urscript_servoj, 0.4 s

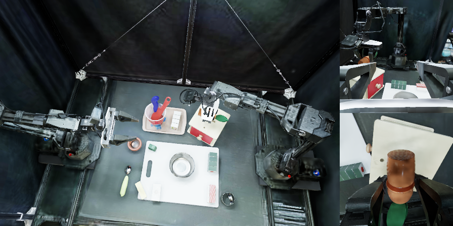R joints -25 8 2 0 81 -12, 162 -120 176, 0 -4 -100, 98 -21 1, 38. L joints 2 -55 68 0 -16 -4, 16 171 305, 4 -100 2, -100 -4 8, 63. Camera -274 25 1056, 44 3 -90, 10 -100 1
servoj([-0.4379, 0.1400, 0.0342, -0.0030, 1.4208, -0.2134]) # right
rq_move(99) # right
servoj([0.0435, -0.9659, 1.1917, -0.0068, -0.2797, -0.0682]) # left
rq_move(0) # left

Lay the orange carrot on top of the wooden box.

servoj([-0.5019, 0.1089, 0.0614, -0.0250, 1.3803, -0.2486]) # right
rq_move(160) # right
